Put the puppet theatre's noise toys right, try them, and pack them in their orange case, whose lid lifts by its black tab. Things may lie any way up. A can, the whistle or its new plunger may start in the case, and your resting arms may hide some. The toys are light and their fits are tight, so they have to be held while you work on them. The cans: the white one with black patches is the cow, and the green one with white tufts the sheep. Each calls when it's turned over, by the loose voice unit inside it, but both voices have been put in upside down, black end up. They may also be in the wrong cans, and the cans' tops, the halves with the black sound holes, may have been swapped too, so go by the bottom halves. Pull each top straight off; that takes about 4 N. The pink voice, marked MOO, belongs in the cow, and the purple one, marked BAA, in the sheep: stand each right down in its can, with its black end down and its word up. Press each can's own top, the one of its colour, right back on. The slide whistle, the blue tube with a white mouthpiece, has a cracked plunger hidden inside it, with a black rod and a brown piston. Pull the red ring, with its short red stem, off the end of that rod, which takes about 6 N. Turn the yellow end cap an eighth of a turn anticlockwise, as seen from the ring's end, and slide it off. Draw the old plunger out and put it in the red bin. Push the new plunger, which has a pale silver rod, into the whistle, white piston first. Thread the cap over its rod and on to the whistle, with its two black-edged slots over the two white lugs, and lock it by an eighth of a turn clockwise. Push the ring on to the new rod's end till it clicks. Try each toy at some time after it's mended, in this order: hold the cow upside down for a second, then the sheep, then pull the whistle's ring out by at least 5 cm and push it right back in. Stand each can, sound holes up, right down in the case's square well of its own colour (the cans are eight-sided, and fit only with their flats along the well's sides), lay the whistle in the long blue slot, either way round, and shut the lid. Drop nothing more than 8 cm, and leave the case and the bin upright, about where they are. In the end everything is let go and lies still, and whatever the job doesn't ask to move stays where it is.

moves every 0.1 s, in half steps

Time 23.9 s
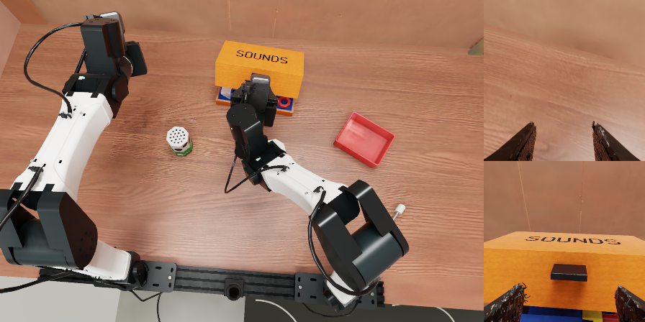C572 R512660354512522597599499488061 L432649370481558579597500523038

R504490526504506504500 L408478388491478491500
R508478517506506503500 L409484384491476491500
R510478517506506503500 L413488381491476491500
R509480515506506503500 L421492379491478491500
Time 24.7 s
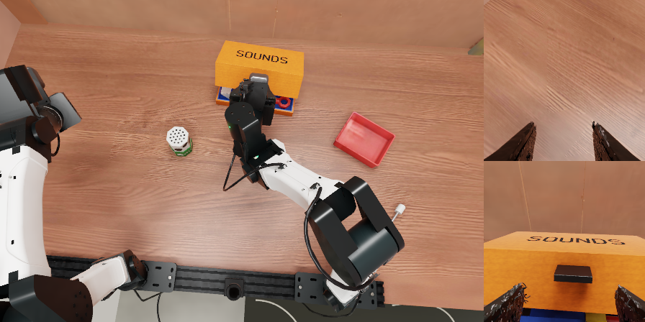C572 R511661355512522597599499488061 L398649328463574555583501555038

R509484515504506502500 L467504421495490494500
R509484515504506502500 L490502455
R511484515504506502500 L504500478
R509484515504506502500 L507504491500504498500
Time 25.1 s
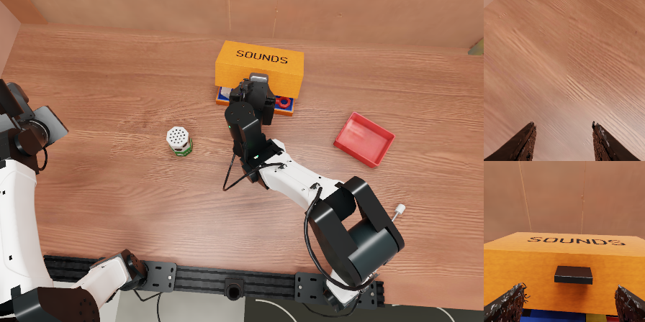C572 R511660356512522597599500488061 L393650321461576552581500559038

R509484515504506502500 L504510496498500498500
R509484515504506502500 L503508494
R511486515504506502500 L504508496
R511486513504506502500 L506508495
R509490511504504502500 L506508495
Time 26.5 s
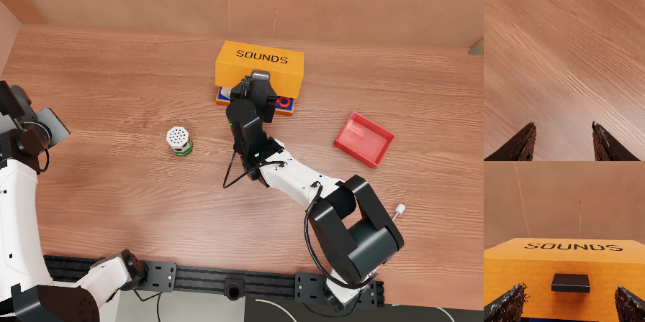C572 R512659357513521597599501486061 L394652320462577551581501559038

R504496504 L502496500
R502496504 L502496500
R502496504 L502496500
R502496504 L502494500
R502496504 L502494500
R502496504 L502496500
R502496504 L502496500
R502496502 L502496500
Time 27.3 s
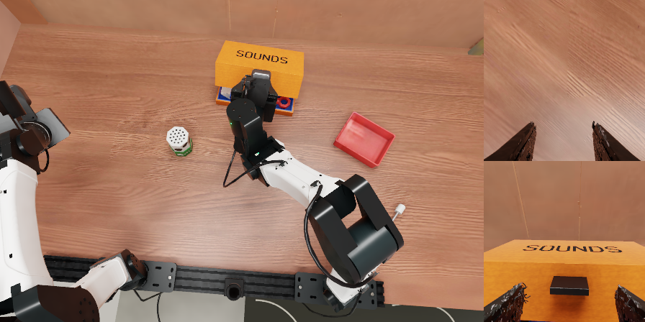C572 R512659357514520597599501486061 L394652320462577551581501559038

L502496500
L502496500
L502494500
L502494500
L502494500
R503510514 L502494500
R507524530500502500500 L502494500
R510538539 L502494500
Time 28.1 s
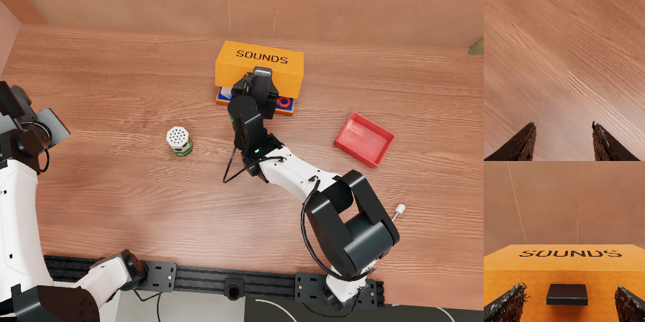C572 R513660361516519597599502484061 L394652320462577551581501559038

R508546541496502498500 L502496500
R504542540
R502536540500498500500
R498524524
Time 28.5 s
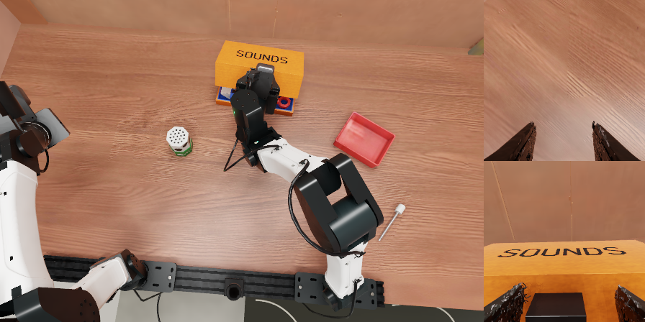C572 R516667367519519596598502480061 L394651320462577551581500559038

R493516511
R490504503498494498500
R488500501498494498500
R488502501498494498500
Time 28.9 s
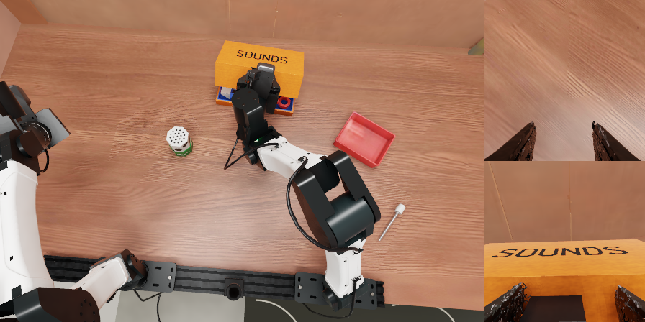C572 R516667368519519596598502480061 L394651320462577551581500559038

R490504499498494498500
R490506499498494498500
R490506499498494498500
R490506499498494498500
R490506499498494498500
R490506499498494498500
R492506499
R494506499
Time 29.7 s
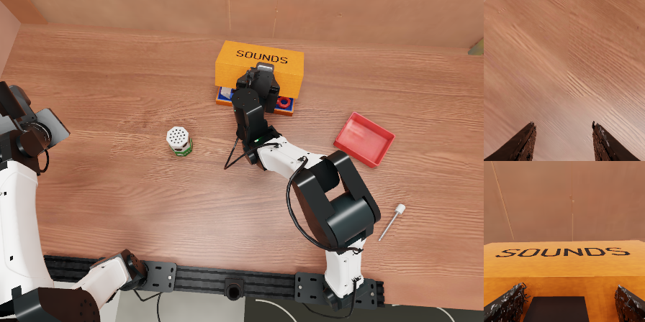C572 R515667368518519596598501481061 L394651320462577551581500559038

R496506498
R498506498
R498506498
R500504498
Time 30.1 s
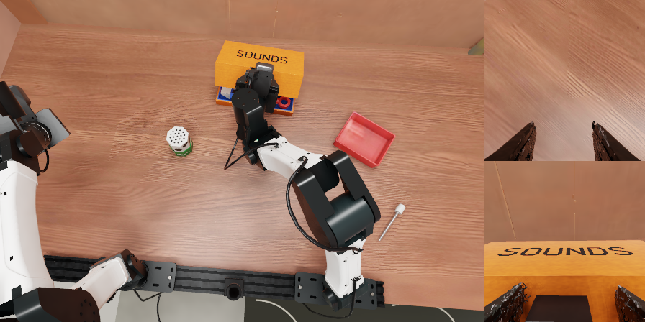C572 R515667368517520597598501482061 L394651320462577551581500559038

R500504498
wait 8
R500502498498500500495
R500502498498500500495
R500502498500500500495
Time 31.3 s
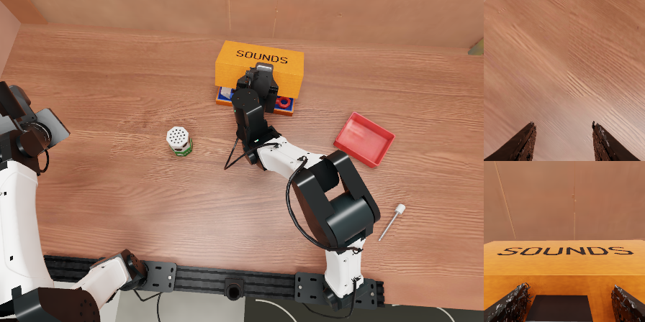C572 R515667368517520597598501482056 L394651320462577551581500559038

R498502498500500500495
R500502498498500500495
R500502498498500500495
R498502498498500500495
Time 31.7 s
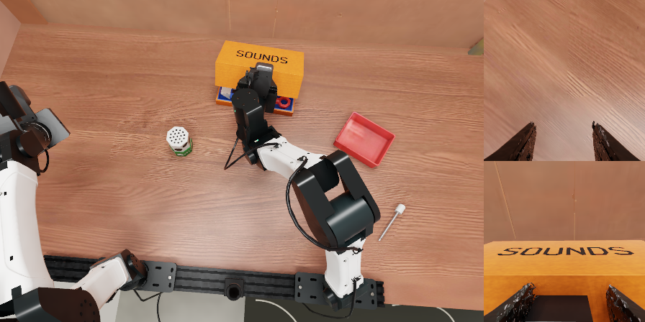C572 R515667368517520597598501482049 L394651320462577551581500559038

R498502498498500500495
R498502498500500500495
R500502498500500500495
R502502498500502500495
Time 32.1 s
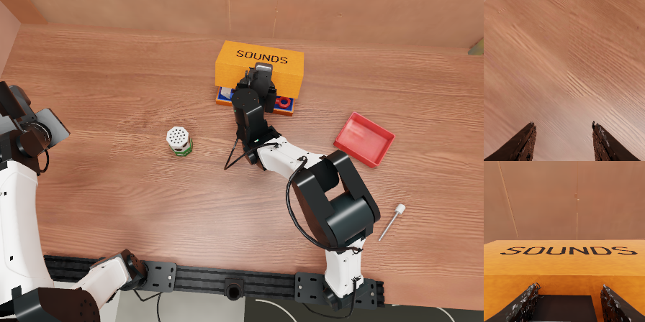C572 R514668368516520597599502484042 L394651320462577551581500559038

R504502498500502500495
R504502498500504498495
R506502497500504498495
R508502497500504498495
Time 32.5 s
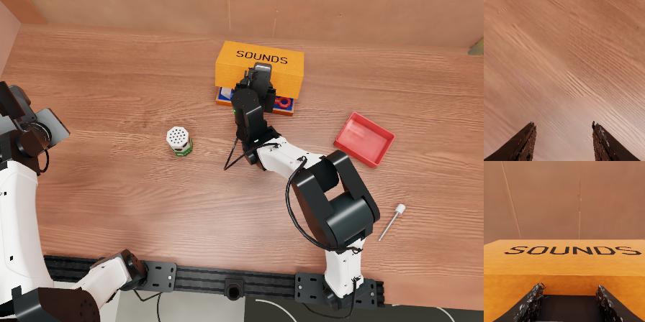C572 R514668368515520597599502485036 L394651320462577551581500559038

R508502497500504498495
R508502497500504498495
R508502497500506498495
R508502497500504498508
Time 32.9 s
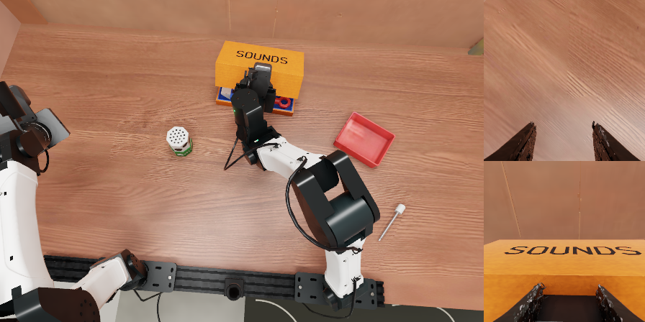C572 R514668368515520597599502485036 L394651320462577551581500559038

R508500497
R508502497
R508502497
R508502497
R508502497
R508500497
R508502497
R508502497
R508502497
R508502497
R508500497
R508502497
R511484513498504498500
R513468529
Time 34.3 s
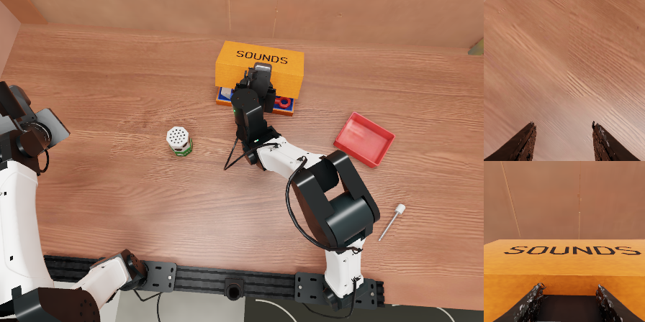C572 R514668369515521597599501484036 L394651320462577551581500559038

R514450547498504500500
R518436563500502502500
R519430577503502506500
R519432583505500506500
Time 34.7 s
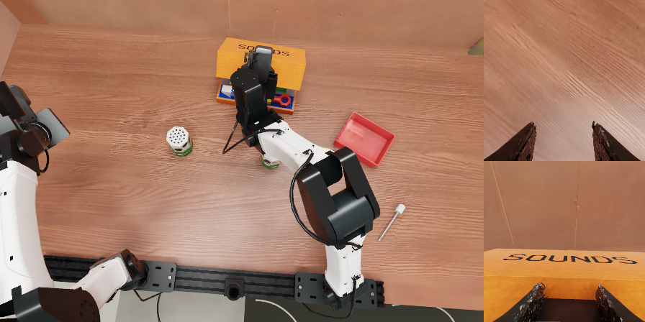C572 R515663375517525595598498482036 L394651320462577551581500559038

R519440583505500506500
R519448583505498506500
R517460583503498506500
R517468581502496504500
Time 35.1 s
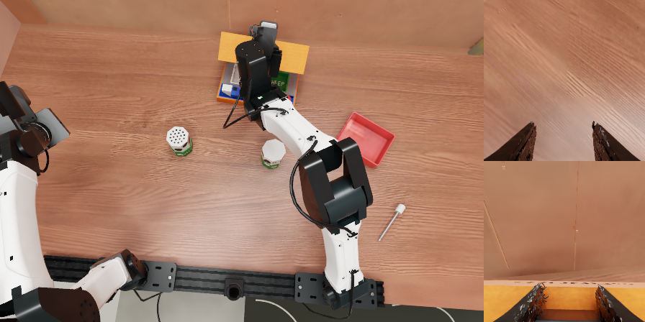C572 R518657389519525595598499481036 L394651320462577551581500559038

R517476577
R515484573
R514492569500496504500
R512496567498496504500
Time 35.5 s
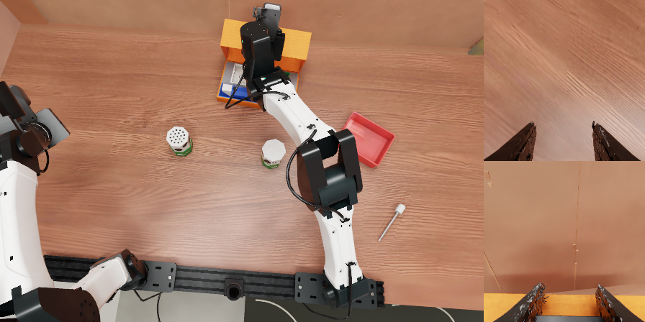C572 R520656398519525595598499480036 L394651320462577551581500559038

R511502559498496504500
R509504555498494504500
R508506541498494504500
R505506534500494504500
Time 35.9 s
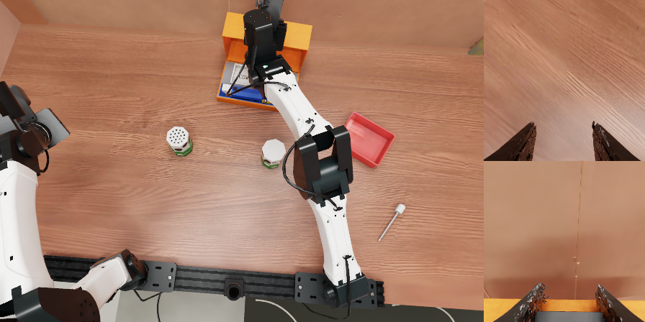C572 R521657407519526595598499480036 L394651320462577551581500559038

R504506528500494504500
R504506526498494504500
R504506524498496504500
R504508524498496504500
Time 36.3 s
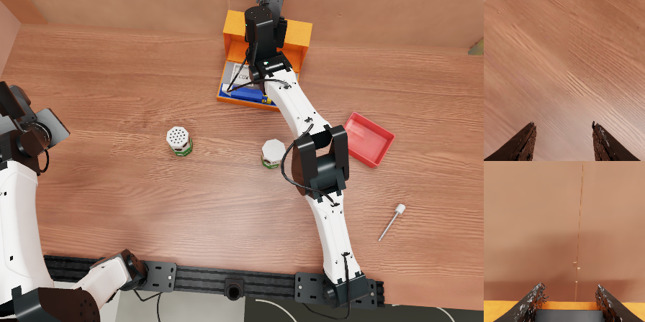C572 R522657410520526595598499480036 L394651320462577551581500559038

R504508522498496504500
R502508520498494504500
R502506520498494504500
R502508518498494504500
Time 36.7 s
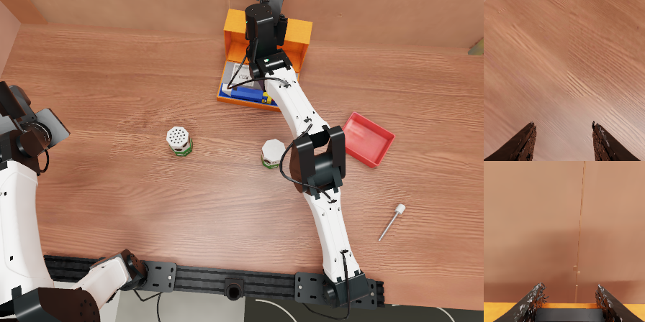C572 R523658412520526594598499480036 L394651320462577551581500559038

R501506514500494504500
R501504510500494504500
R501506510498494504500
R501506510498494504500
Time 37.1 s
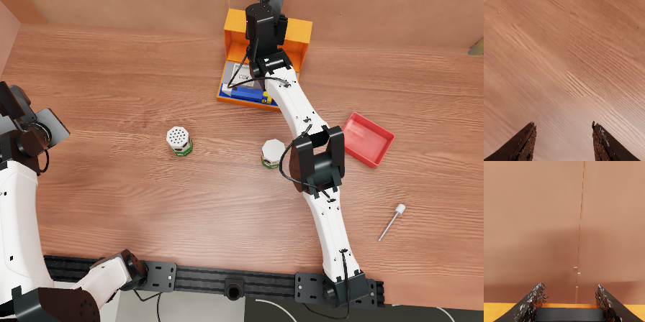C572 R523658413520526595598499480036 L394651320462577551581500559038

R501504510500494504500
R501504508500494504500
R501504508498494504500
R501504508498494504500
R501504508498494504500
R501504508498494504500
R501504508498494504500
R501504508498494504500
R501504508498494504500
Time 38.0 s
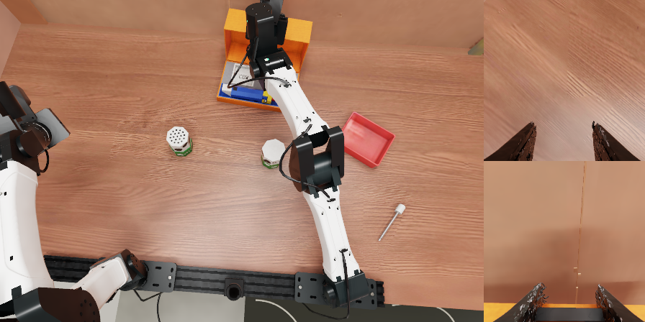C572 R523658413520526595598499480036 L394651320462577551581500559038

R501504506500496504500
R501502506
R500502504
hold
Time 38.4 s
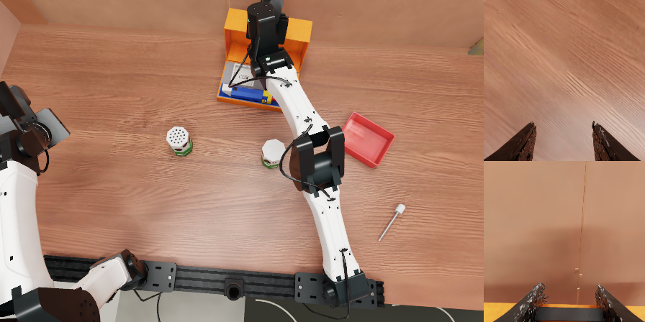C572 R523659413518526595598500481036 L394651320462577551581500559038

hold
hold
R500502502500498502490
hold
hold
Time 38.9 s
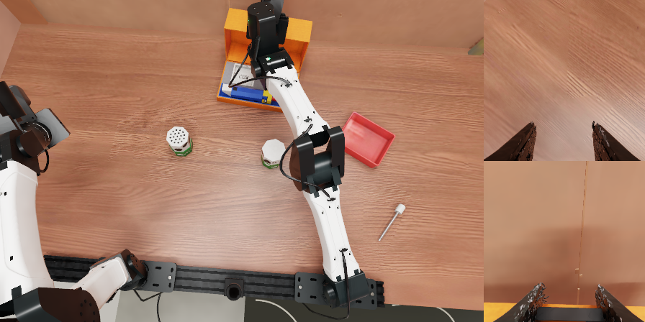C572 R523659413518526595598500482036 L394651320462577551581500559038

hold
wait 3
R496502498496496502490
R490504497494494503490
R469504491490490503490
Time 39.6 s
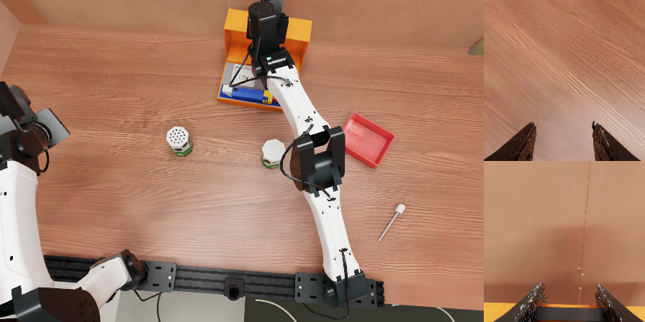C572 R522659414515528595599500484036 L394651320462577551581500559038

R450506484490488503490
R450504484490490503490
R452504484490490503490
R454504484490490503490
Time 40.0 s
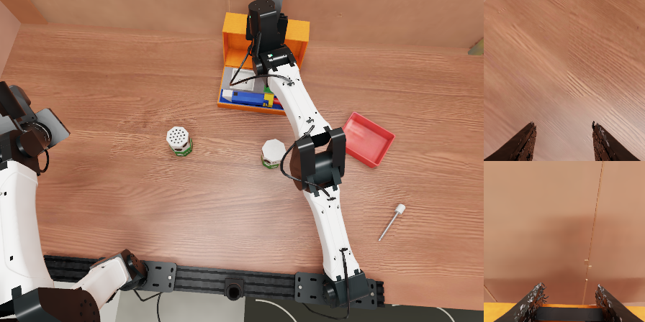C572 R521660413511534594599500488036 L394651320462577551581500559038

R452504484492490503490
R457502486494494503490
R461500487
R479498492
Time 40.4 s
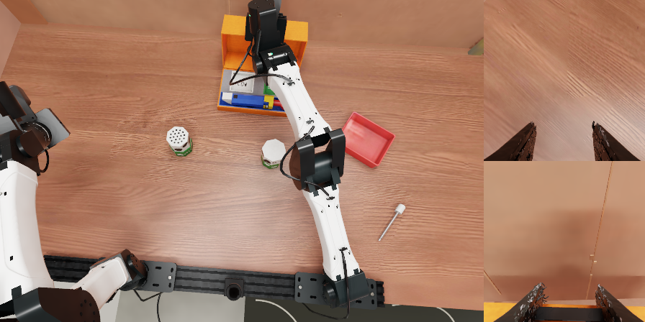C572 R520661413509536593600500490036 L394651320462577551581500559038

R495498494500502502490
R492498495
R485500493
R485500493
R485500493
R485500493
R485500493
R485500493
R485500493
R485500493
R487500493
R487500493
R485500493
R485500493
R487500493498500502540
R487498493498500502540
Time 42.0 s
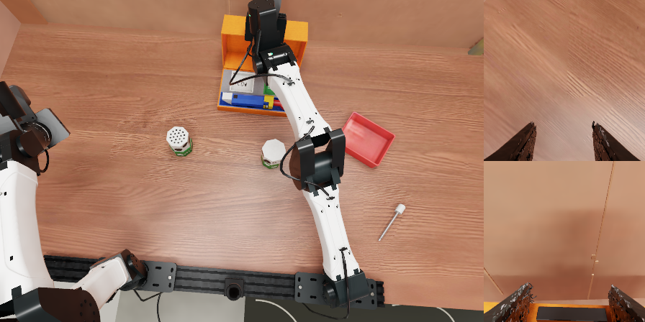C572 R519661412508537593600501491063 L394651320462577551581500559038

R489498493500502500528
R492496495500502498506
R493496495
R493496495
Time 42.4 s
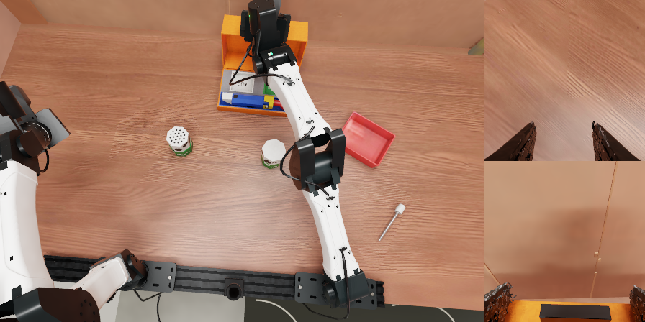C572 R519661412507537593600502491080 L394651320462577551581500559038

R493494495
R493496495
R492468481504504498500
R491442469508504499500
R489426445
R487406427
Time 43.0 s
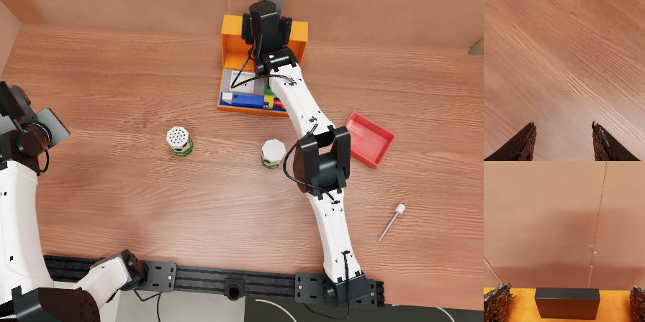C572 R520661409507539592600502491080 L394651320462577551581500559038

R487388417504502498500
R482372409506502497500
R483370417508504499500
R487382425510506499500
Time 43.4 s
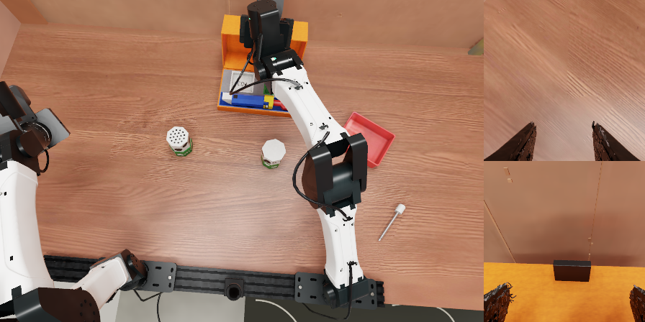C572 R518650398505540591600502493080 L394651320462577551581500559038

R493428422498508504511
R498470412487508507511
R500498388473510514505
R496506368466512521500
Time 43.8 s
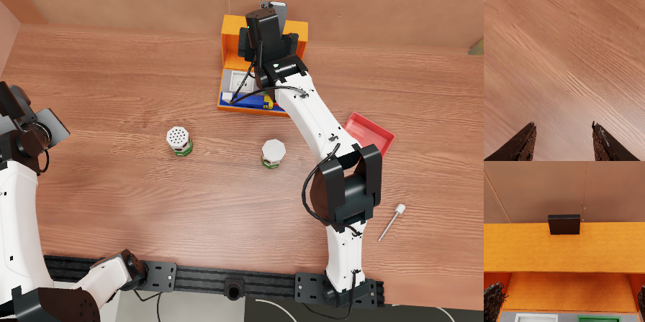C572 R519655384507556583599503489090 L394651320462577551581500559037

R493500354464516525500
R493494352464518529500
R495494352466522527500
R501500353466526523500
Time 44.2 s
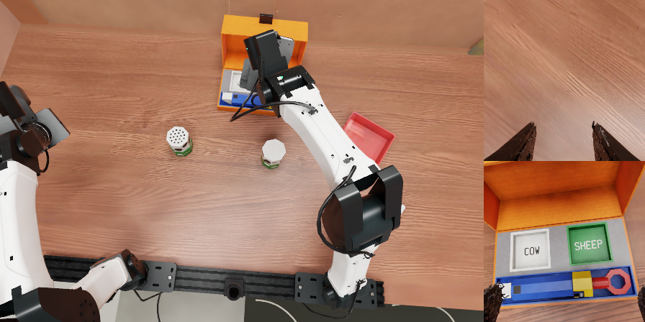C572 R521662359507578562597509478090 L394651320462577551581500559037

R503504353466528519500
R505506353465530517500
R509502355467532513500
R513500354467534509500
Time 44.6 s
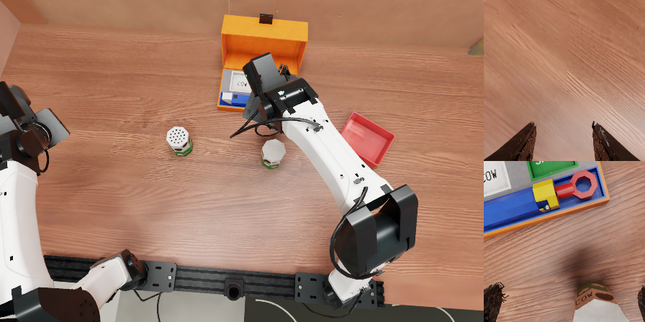C572 R524668334510593536592506461090 L394651320462577551581500559037

R513506376474532504500
R511514399480528502500
R509538445488518497500
R506556479493510495500
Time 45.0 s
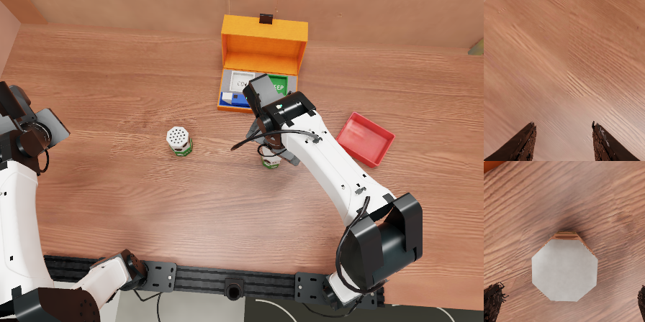C572 R525675321512597520585501448090 L394651320462577551581500559037

R504538498499502494500
R503522494499498492500
R502492496505498493500
R498474504510498497500
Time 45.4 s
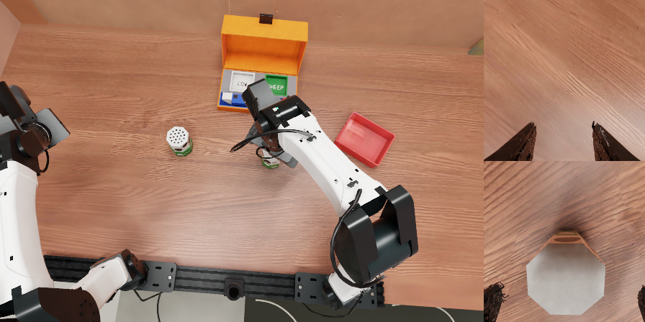C572 R525679320512598518584500446090 L394651320462577551581500559037

R500474504510496497500
R498474504510496495500
R500474504510496495500
R500474504512496495500
R500474504512496495500
R500474504510496495500
R500474504510496495500
R500474504510496495500
R500474504510496495500
R500474504510496495500
R500474504510496495500
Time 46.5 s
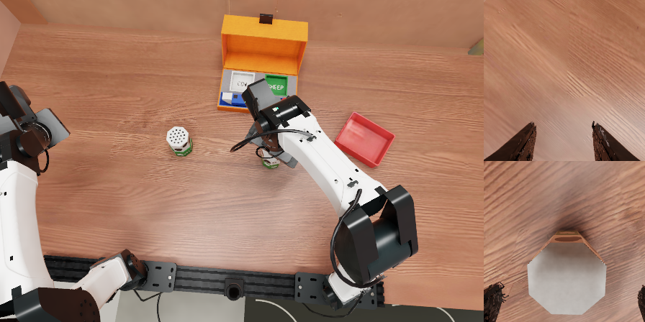C572 R525679320512598518584500446090 L394651320462577551581500559037

R502474504510496495500
R502474504510498495500
R500478504508498497500
R500484502506498497500
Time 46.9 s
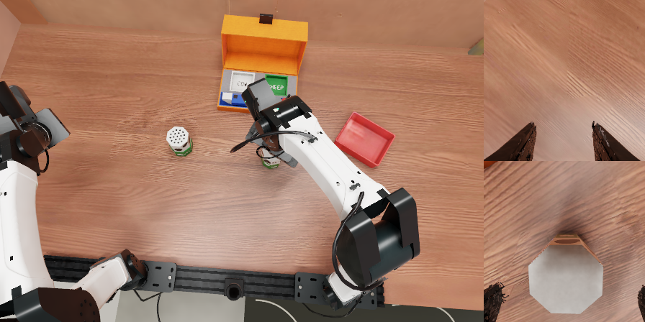C572 R525678321513597520584500446090 L394651320462577551581500559037

R500486502506498497500
R500486502506498497500
R500486502
R498486502
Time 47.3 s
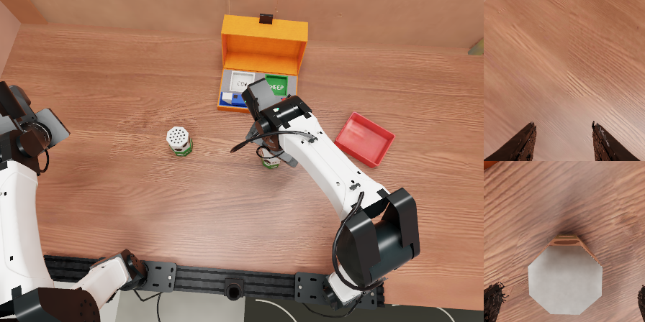C572 R526678321513597521584500446090 L394651320462577551581500559037

R498486500
R498488502
R500490502
R500492502
R500492502
R500492502
R500492502
R500492502
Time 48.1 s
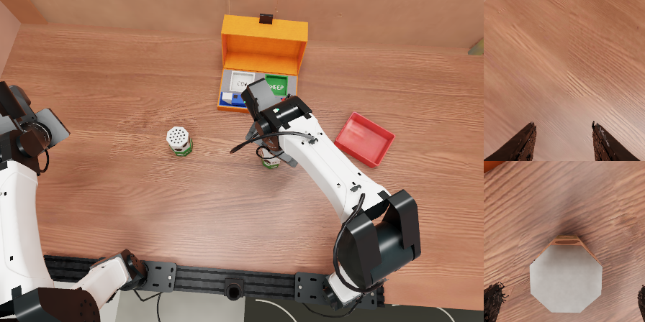C572 R526677321514597522585500447090 L394651320462577551581500559037

R498492500
R498494500
hold
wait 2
R495524490500500498500
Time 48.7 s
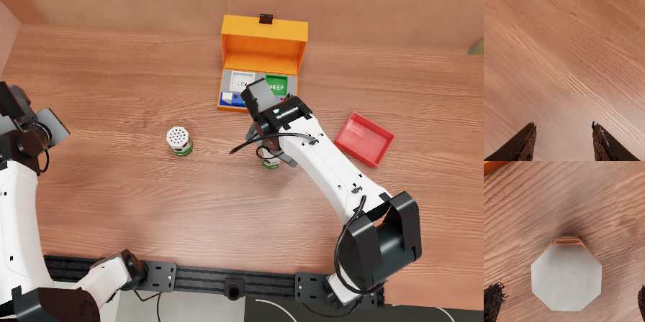C572 R525676321514596523585500447090 L394651320462577551581500559037

R492548479499502494500
R506576481495504492500
R527596486489506491500
R532594495489506493500
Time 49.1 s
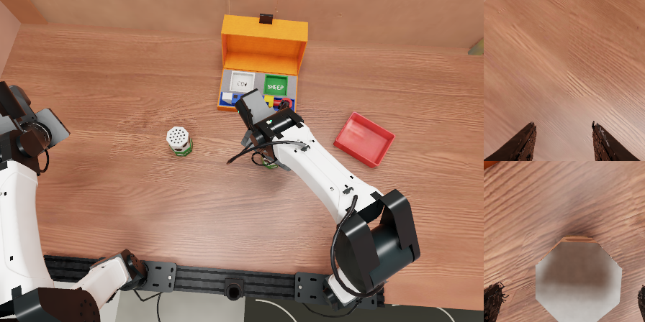C572 R523682321513595527586502448090 L394651320462577551581500559037

R534596495487506491500
R533576491485506491500
R529556487487504493500
R517532490492502499500
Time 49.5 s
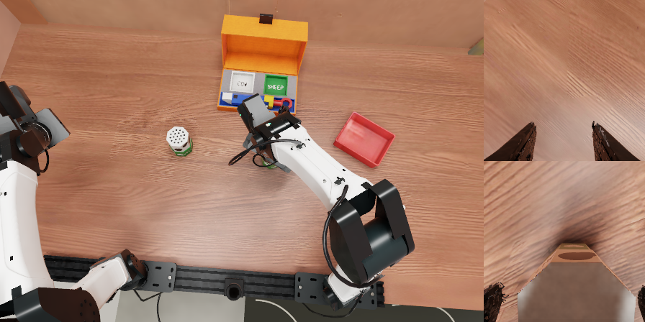C572 R524689322515596526585501447090 L394651320462577551581500559037

R510520495494502503500
R509518493492502503500
R511520493492502503500
R511520493492502501500
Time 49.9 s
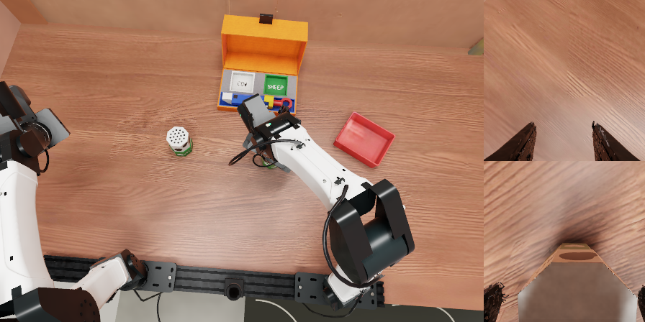C572 R524689322514596526585502447090 L394651320462577551581500559037

R511520493492502501500
R512518495494502501500
R512518495494502501500
R512518495494502501500
R511518493492502501500
R512518495492502501500
R509518493494500501500
R507518493494500501500
R507518493494500501500
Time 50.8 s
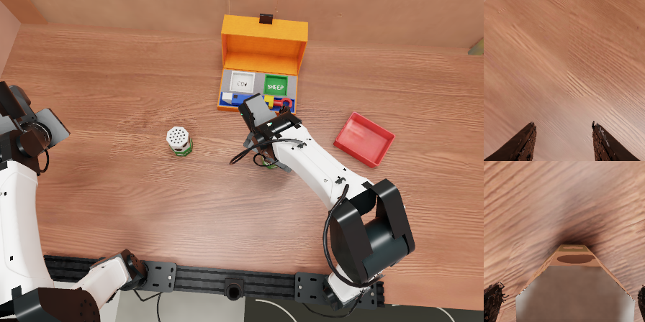C572 R525689322514596525585502447090 L394651320462577551581500559037

R507518493494500501500
R513528487490502501500
R517536482486504501500
R517536482486504501500
R513534483488502501500
R507524489492500499500
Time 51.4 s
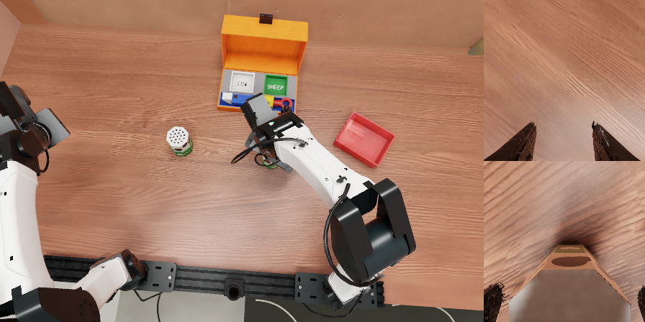C572 R525690322513596524584502446090 L394651320462577551581500559037

R503514494496500498500
R502514496
R504514496
R504514496
R504514496
R504514496
R504514496
R504514496
R504514496
R504514496
R504512496
R504510496
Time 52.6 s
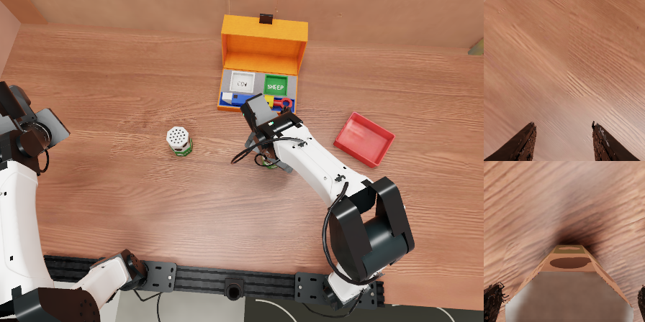C572 R525690322514596524584501446090 L394651320462577551581500559037

R502506496
R502506496
R502506496
R502506496
R502506496
R502506496
R502504496
hold
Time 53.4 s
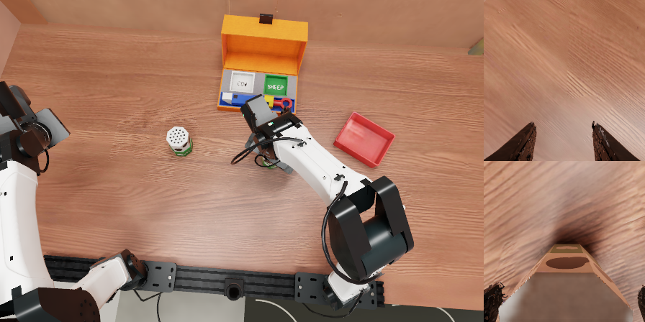C572 R525691321514596523584501446090 L394651320462577551581500559037

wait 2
R500500500500500500494
R500500500500500500494
R500500500500500500488
R500500500500500500488
